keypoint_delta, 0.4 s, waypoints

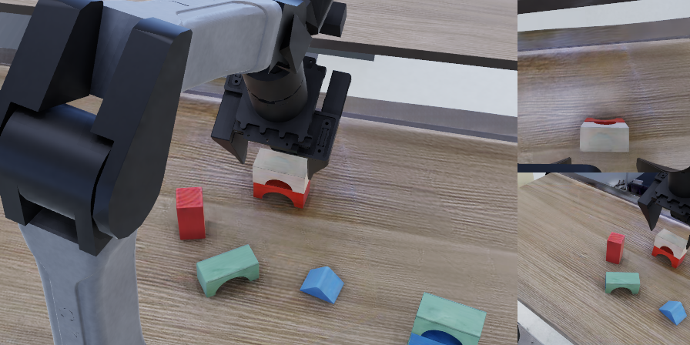R 19 681 600, 12 91 40, 96 1 -29, 74. Camera 764, 0 76 65, 100 0 0

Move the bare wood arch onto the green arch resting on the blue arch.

R505532519499500504507499501
